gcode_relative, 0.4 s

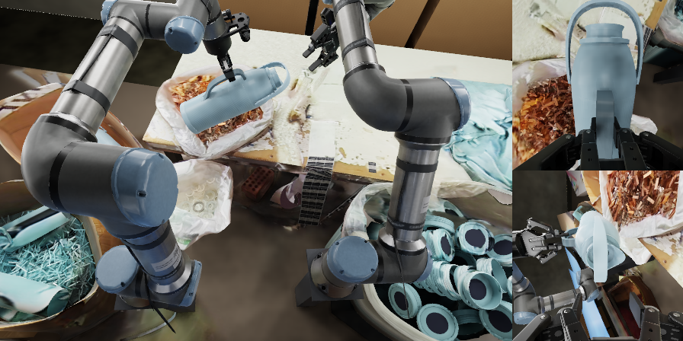R 592 -245 349, -49 76 -42, 8 -44 -89, 64. L 549 5 343, 6 -20 -98, -97 -22 -2, 23. Camera -169 -45 998, 49 -2 -87, -4 -100 0

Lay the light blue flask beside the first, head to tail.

T1 G91 G1 X-4.1 Y-13.1 Z8.0
T2 G91 G1 X3.5 Y112.6 Z-23.9 A3.0 B-2.2 C-7.4 S0.0
